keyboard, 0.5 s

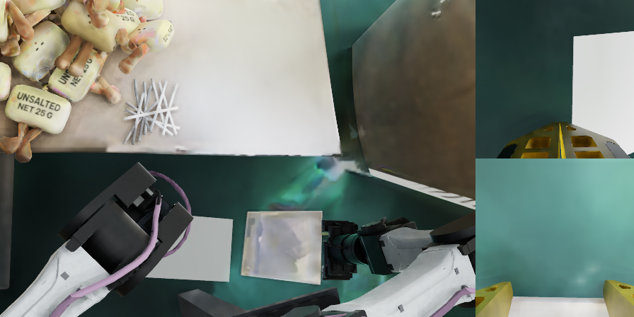R 479 1022 -11, 4 100 -3, -2 -3 -100, 65. L 79 1027 5, 33 94 -3, 94 -33 -7, 0. Camera 710, 26 95 17, 96 -26 0

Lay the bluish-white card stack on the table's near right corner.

R> a10 f1 q2 j1
